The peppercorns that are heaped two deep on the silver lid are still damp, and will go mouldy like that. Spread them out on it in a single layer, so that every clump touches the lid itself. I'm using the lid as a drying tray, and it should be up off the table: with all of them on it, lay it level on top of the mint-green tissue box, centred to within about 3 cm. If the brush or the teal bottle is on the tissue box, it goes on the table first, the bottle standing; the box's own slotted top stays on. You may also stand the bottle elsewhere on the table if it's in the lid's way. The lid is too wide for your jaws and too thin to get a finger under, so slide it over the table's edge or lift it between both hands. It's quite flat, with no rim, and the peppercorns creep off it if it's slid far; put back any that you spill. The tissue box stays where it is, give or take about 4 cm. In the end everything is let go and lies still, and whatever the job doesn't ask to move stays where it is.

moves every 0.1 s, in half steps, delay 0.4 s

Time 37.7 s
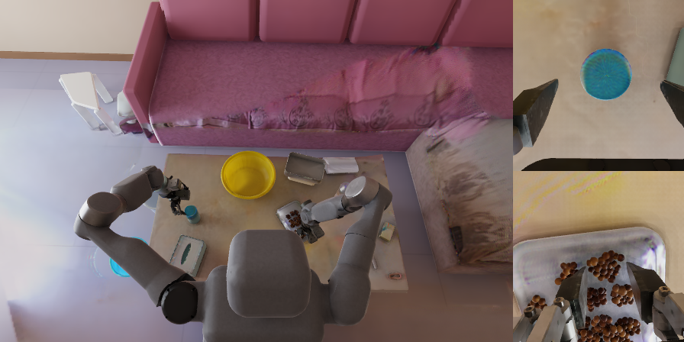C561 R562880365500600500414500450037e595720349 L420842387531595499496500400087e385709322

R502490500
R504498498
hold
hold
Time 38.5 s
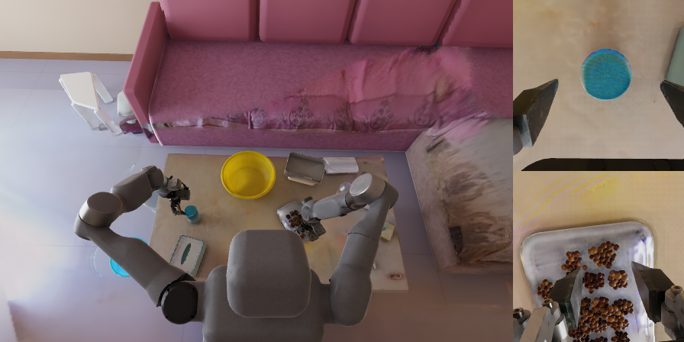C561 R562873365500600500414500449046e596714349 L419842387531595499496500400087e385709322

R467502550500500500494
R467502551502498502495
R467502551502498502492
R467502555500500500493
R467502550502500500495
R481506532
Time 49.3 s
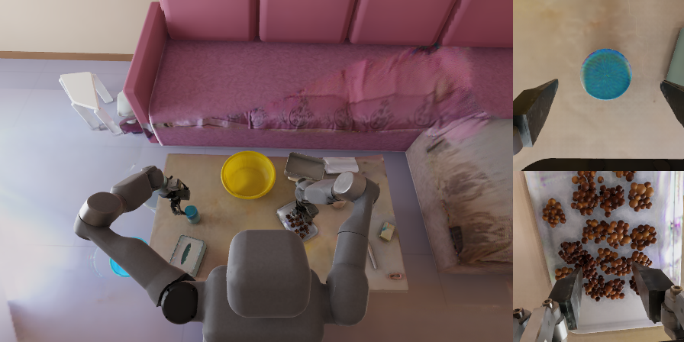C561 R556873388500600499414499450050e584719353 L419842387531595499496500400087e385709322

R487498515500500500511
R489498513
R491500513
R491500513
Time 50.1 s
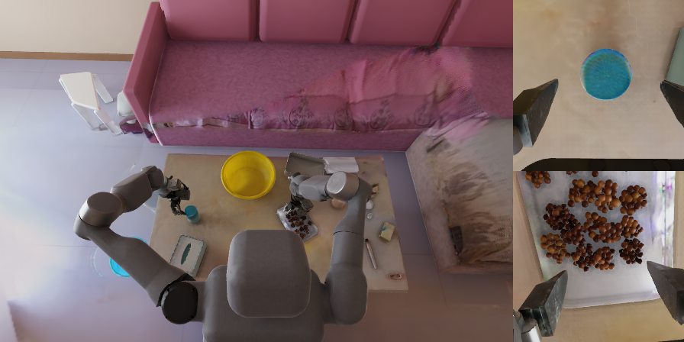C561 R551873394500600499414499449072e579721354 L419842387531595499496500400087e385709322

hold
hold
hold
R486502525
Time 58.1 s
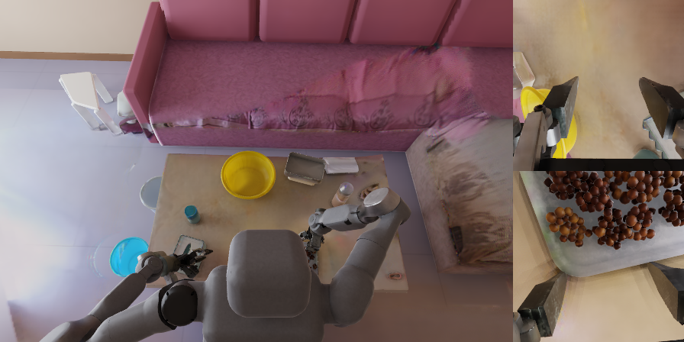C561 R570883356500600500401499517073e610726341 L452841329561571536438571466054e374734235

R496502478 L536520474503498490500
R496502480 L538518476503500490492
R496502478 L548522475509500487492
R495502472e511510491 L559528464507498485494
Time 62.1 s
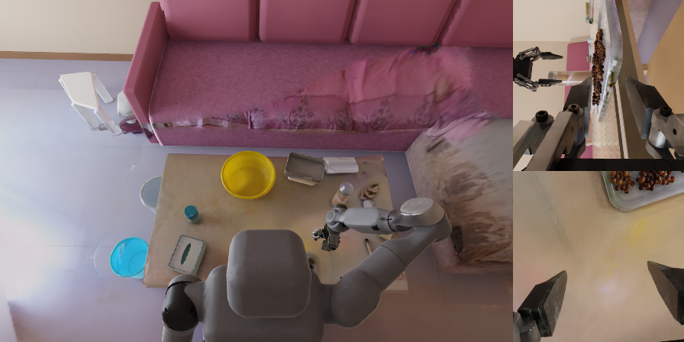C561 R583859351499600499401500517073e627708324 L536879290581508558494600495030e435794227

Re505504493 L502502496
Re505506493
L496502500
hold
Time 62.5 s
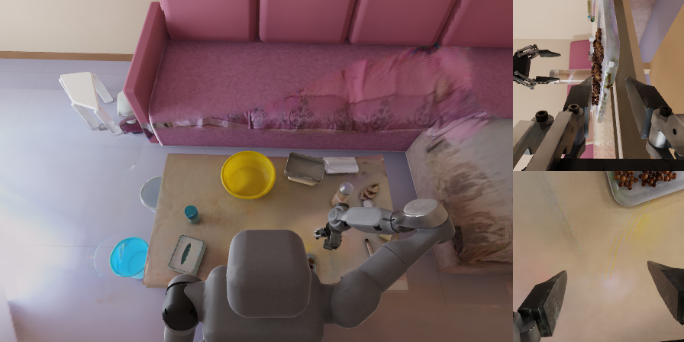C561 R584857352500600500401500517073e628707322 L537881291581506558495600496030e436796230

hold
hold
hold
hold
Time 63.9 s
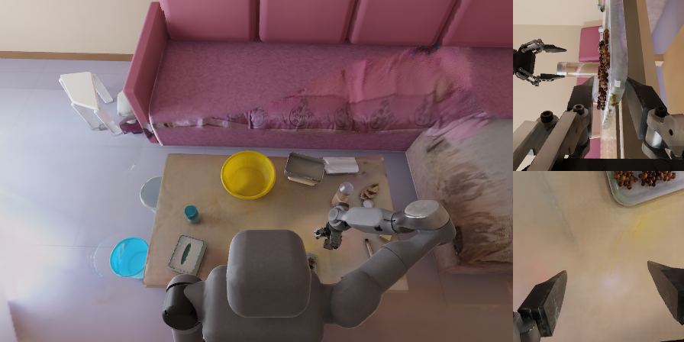C561 R584857352500600500401500517073e629708321 L545880295575499566501600500026e448800234

L502500500500500498492
L502500498500500500493
L502500498498500500495
L500498500500500500495
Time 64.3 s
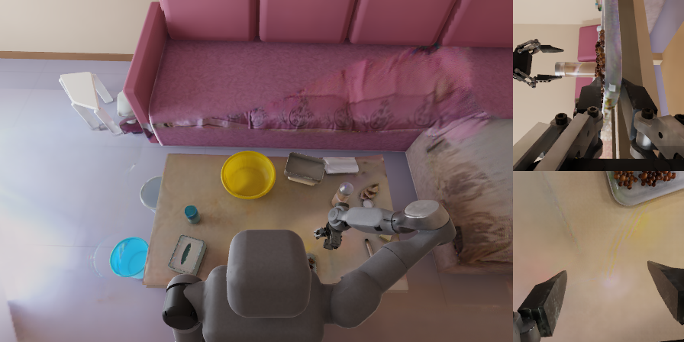C561 R584857352500600500401500517073e629708321 L546881295575500566500600500015e448801237

L500498498500500500495
hold
hold
hold
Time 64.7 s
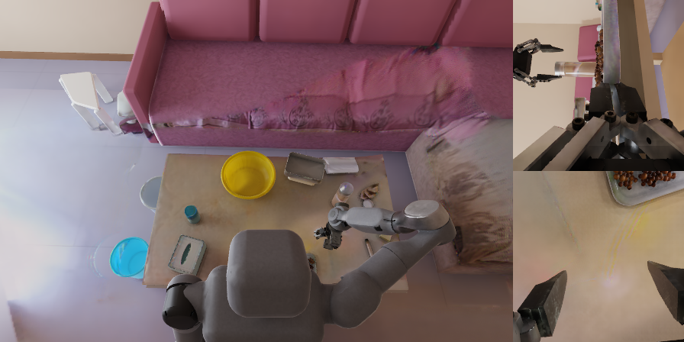C561 R584857352500600500401500517073e629708321 L546881296575500566500600500004e449801237

L500490500500500500505
L500480500
L500462500
L502446502
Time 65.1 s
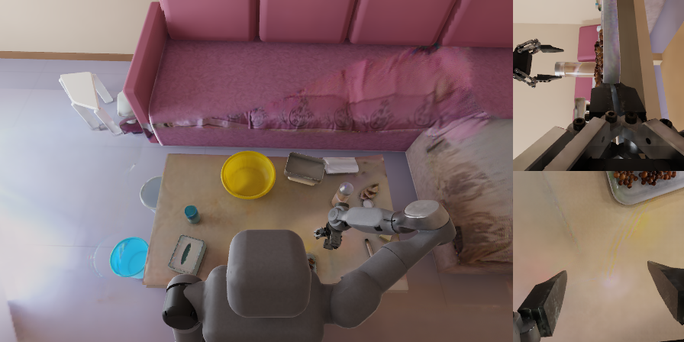C561 R584857352500600500401500517073e629708321 L546881295575500566500600500004e448801236

L504460502e467490491
L506478501e486500503
L506494499
hold
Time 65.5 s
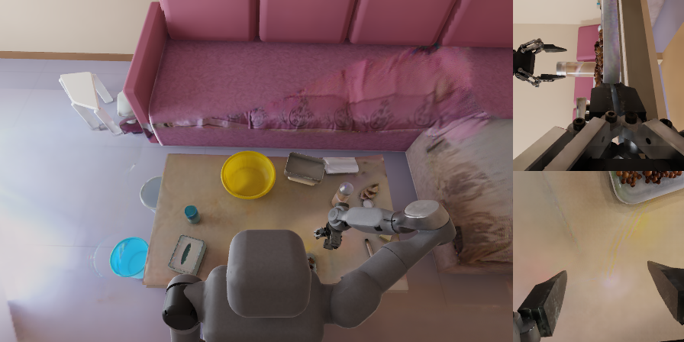C561 R584857352500600500401500517073e629708321 L545877295575501566499600499004e444799234

hold
hold
L480496504500500500490
L462494506
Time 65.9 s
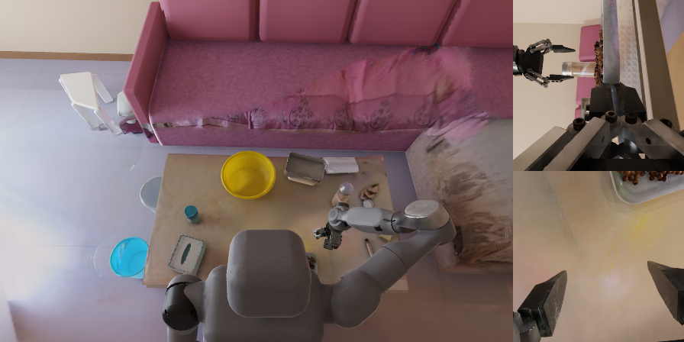C561 R584857352500600500401500517073e629708321 L546873295575500566500600500004e440798232

L442492508500498500497
L435486508500494500497
L446484507500494500497
L448482505500494498497e459486496
L438480508500492498497e455482496
L448484503
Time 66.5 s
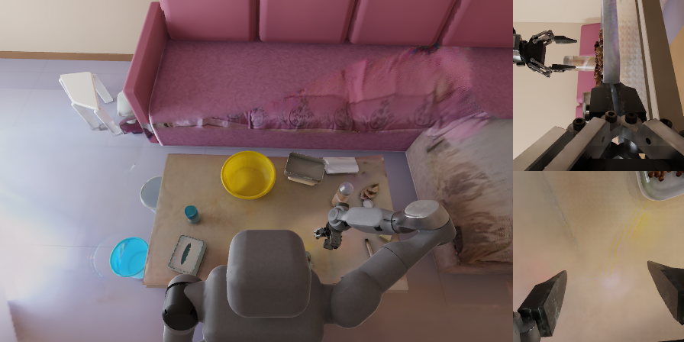C561 R584857352500600500401500517073e629708321 L537872297574500567499600500004e434796232

L448480505500490498497
L439474510500486498497
L442480506500488500497
L440478508502486500497
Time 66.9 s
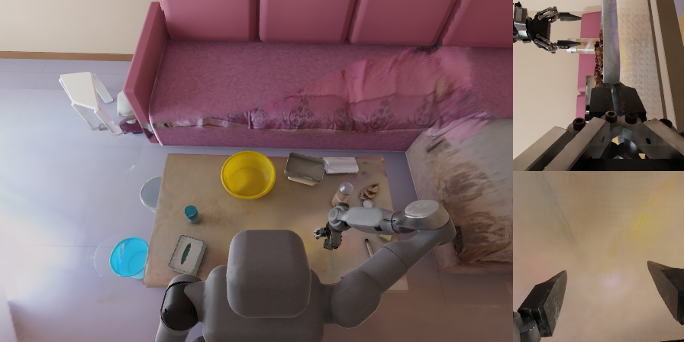C561 R584857352500600500401500517073e629708321 L525870298571501570499600500004e425793230

L439472510500484500497
L442476506500486500497
L442476506500486500497
L437474508500486500497
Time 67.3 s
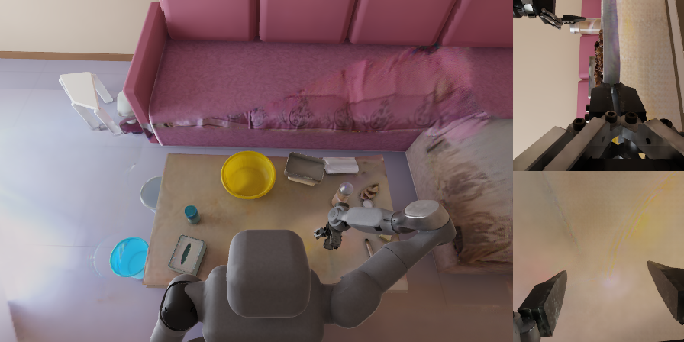C561 R584857352500600500401500517073e629708321 L513865300565500576500600500004e420788226

L440476506500488500497
L440478508500486500497
L437476508500484498497
L440478506500486500497
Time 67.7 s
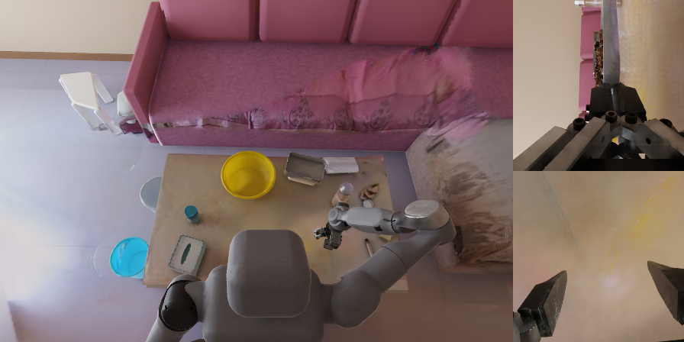C561 R584857352500600500401500517073e629708321 L501861301557500582500600500004e415783222

L438482506500486500497
L433484509502486500497
L438488508500488500497
L438492506500488500497
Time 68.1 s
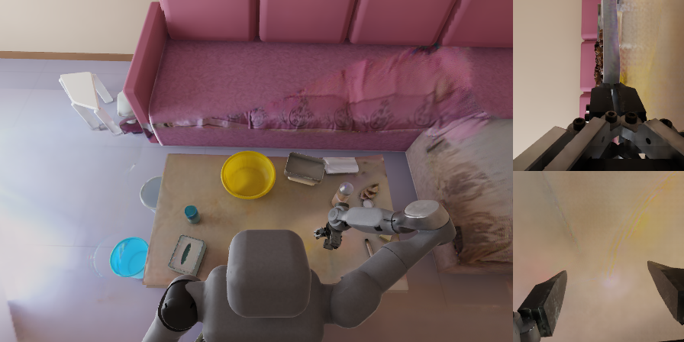C561 R584857352500600500401500517073e629708321 L488856303548500588500600500004e411777219

L434490506500488500497
L436496506500488500497
L436496506500488500497
L432500507500488500497
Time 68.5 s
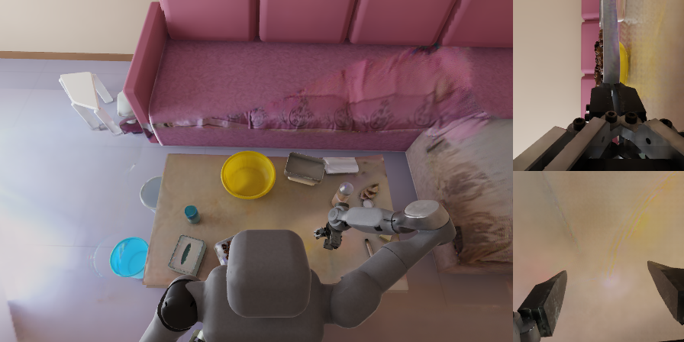C561 R584857352500600500401500517073e629708321 L475853305539500592500600500004e408773217

L436502506500490500497
L434504506500490500497e507490485
L428504505500488500497e508488483
L432504505500486502497
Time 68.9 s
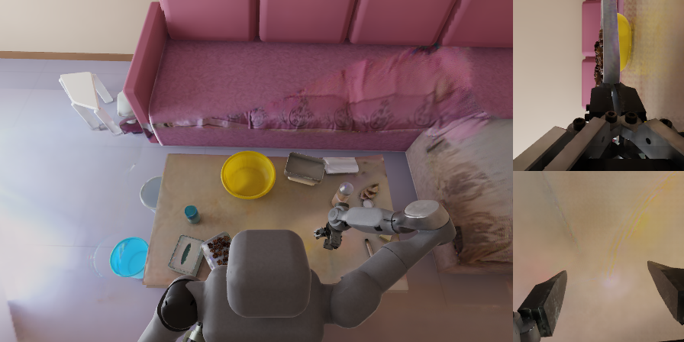C561 R584857352500600500401500517073e629708321 L462852307531500595500600500004e407770216

L434502504498488502497
L430502505498488500497
L436502506500490500497
L440504506500490500497e513500489
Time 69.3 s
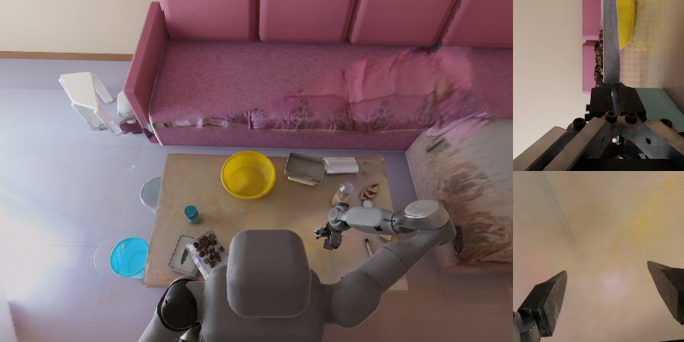C561 R584857352500600500401500517073e629708321 L448853308523499597500600501004e407768214

L442506504500490500497e517500486
L446506503500488502497
L458504502500490502497
L474502501
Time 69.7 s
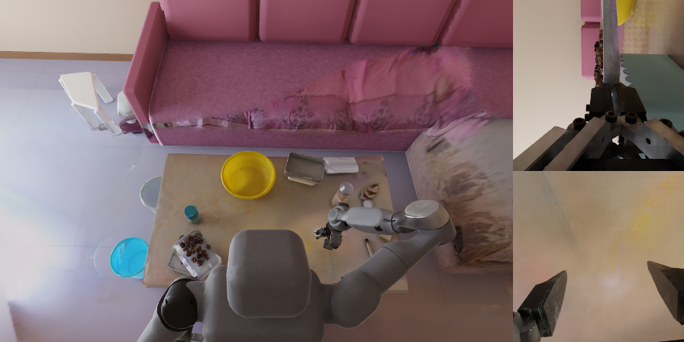C561 R584857352500600500401500517073e629708321 L435853310515500599500600500004e406767213

L484510500
L488516499e520512496
L490518501e523514494
L490512499
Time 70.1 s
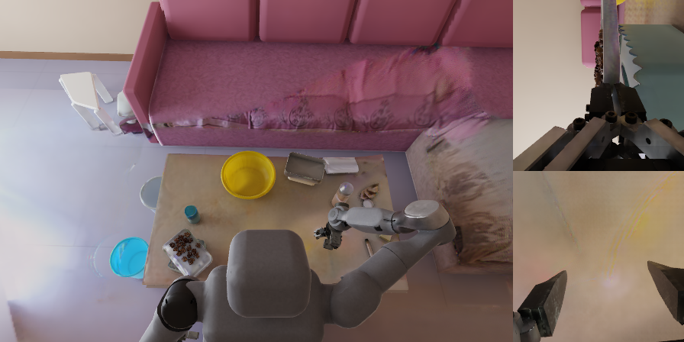C561 R584857352500600500401500517073e629708321 L426854311509500600500600500004e408768212

L494510499
L498514498
L498516500
L498516500
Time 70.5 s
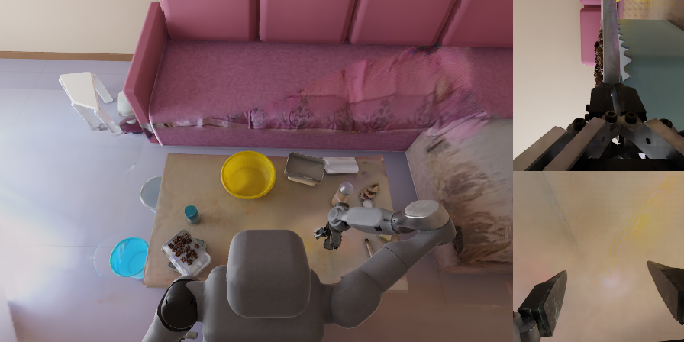C561 R584857352500600500401500517073e629708321 L424856311509500600500600500004e411770212

L498510498e518508494
L500504498e515502490
L494502499
L496502496
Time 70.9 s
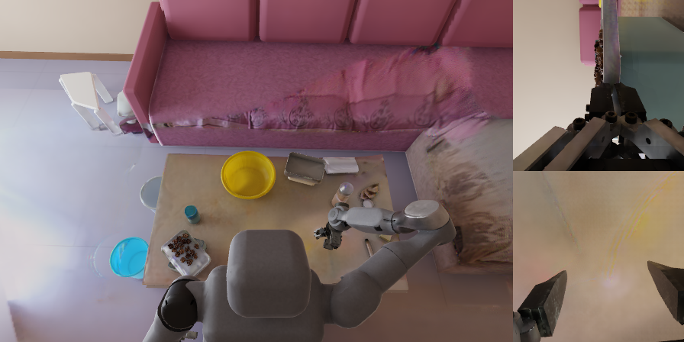C561 R584857352500600500401500517073e629708321 L424859311508500600499600500004e412771212

L498502496
L498502496
hold
hold
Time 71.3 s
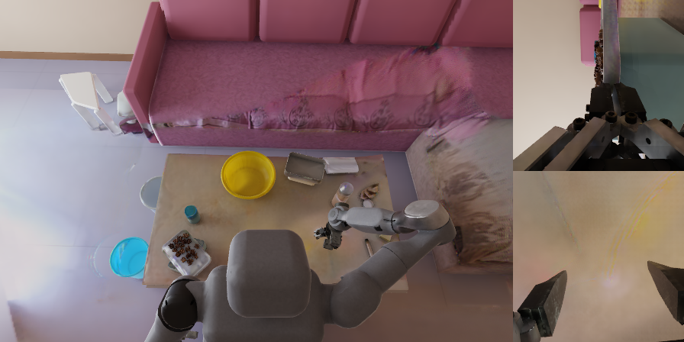C561 R584857352500600500401500517073e629708321 L424859311509499600500600501004e414773212

hold
L500500498500500500521
L500500500500500500521
L500500500500500500517
L500500500500500498506
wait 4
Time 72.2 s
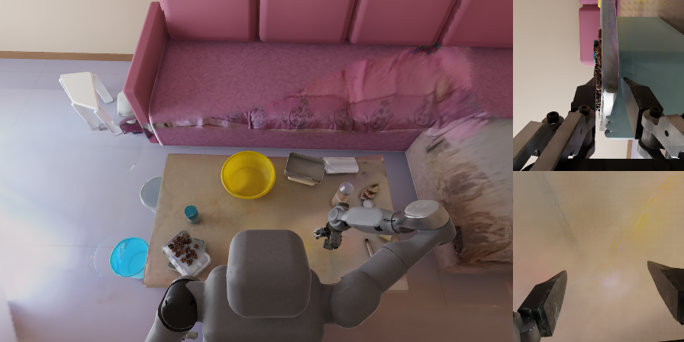C561 R584857352500600500401500517073e629708321 L424859311508500600500600500023e414772212

L498498480
L496498458
L494502442
L497504446
L500504462e522496482
L500494476e520488478
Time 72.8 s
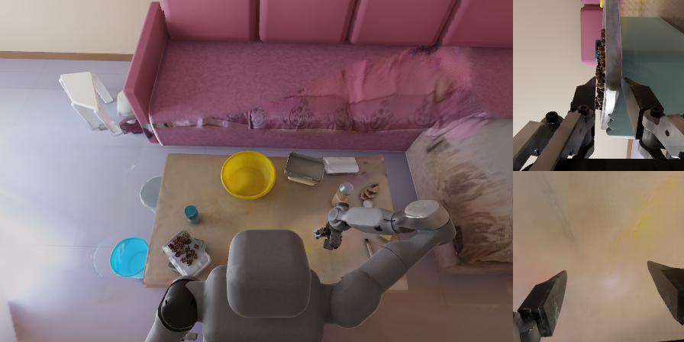C561 R584857352500600500401500517073e629708321 L424859309508499600500600501023e414772211

L492480481
L497466488
L499456494
L500470500
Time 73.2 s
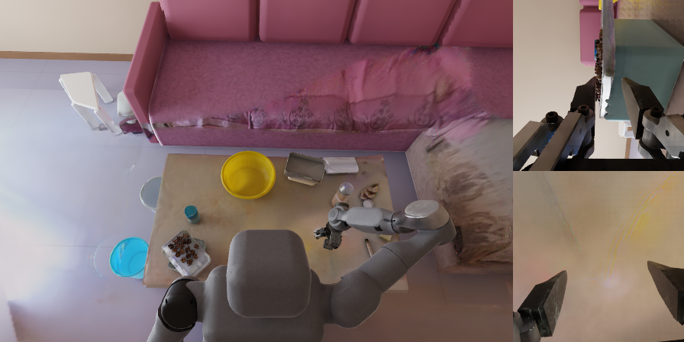C561 R584857352500600500401500517073e629708321 L423859299509500600501600500023e416770208

L500488502e507492491
L500496504e509498493
hold
hold
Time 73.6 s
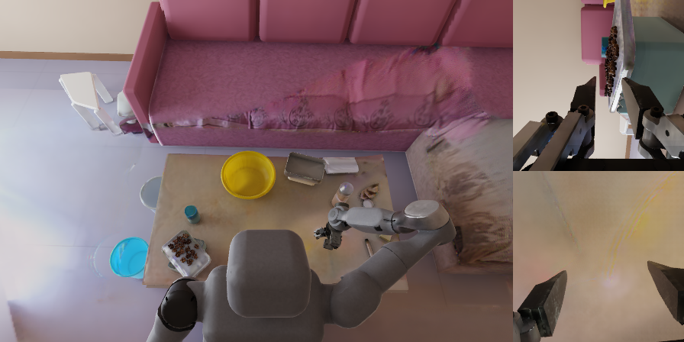C561 R584857352500600500401500517073e629708321 L423853297508500600501600500023e416764204

hold
hold
hold
hold
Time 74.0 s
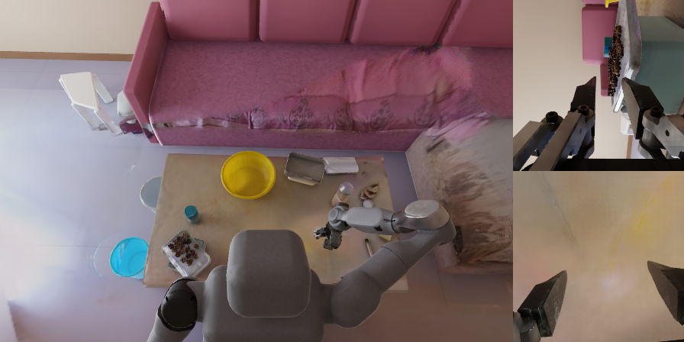C561 R584857352500600500401500517073e629708321 L423852297508500600500600500023e417764203

hold
hold
hold
hold
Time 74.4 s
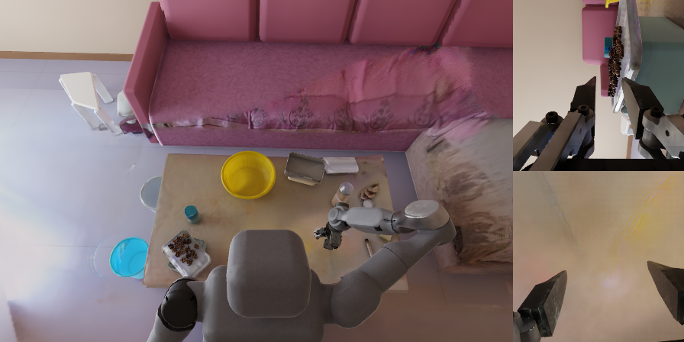C561 R584857352500600500401500517073e629708321 L423852297508500600500600500023e417764203

hold
hold
hold
hold
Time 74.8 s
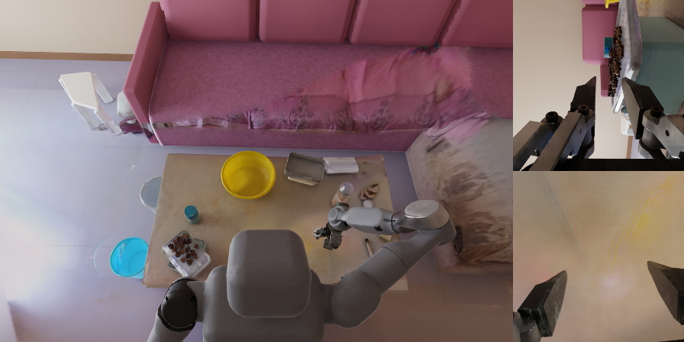C561 R584857352500600500401500517073e629708321 L423852297508500600500600500023e417763203

done
